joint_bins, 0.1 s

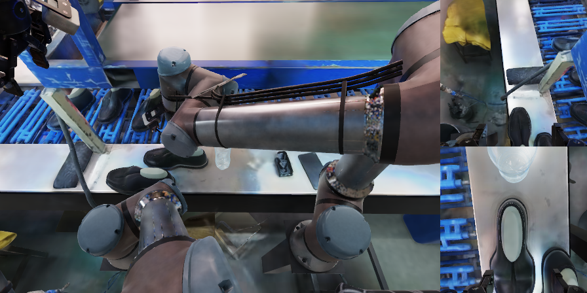R joints -22 -96 -109 -57 92 -16, 313 152 190, 1 14 -99, -100 9 0, 65. L joints -57 -51 -93 -111 106 134, 207 363 525, 5 37 -93, 99 -14 0, 74. Camera -117 -3 774, 56 1 -83, 1 -100 -1

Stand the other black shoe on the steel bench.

done
